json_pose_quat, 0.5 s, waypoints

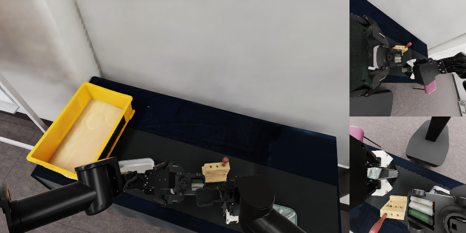R 435 -105 48, 0 -3 -100, 92 39 -1, 31. L 444 70 192, 38 -63 -68, -92 -29 -25, 76. Camera 179 20 1058, 51 17 -84, 31 -95 0
{"right": {"position": [0.435, -0.105, 0.048], "rotation": [0.008, 0.552, 0.834, -0.011], "gripper": 0.031}, "left": {"position": [0.444, 0.070, 0.192], "rotation": [0.135, 0.709, -0.579, 0.378], "gripper": 0.076}}

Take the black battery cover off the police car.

{"right": {"position": [0.438, -0.105, 0.051], "rotation": [0.008, 0.552, 0.833, -0.009], "gripper": 0.029}, "left": {"position": [0.458, 0.161, 0.214], "rotation": [0.100, 0.727, -0.625, 0.266], "gripper": 0.036}}
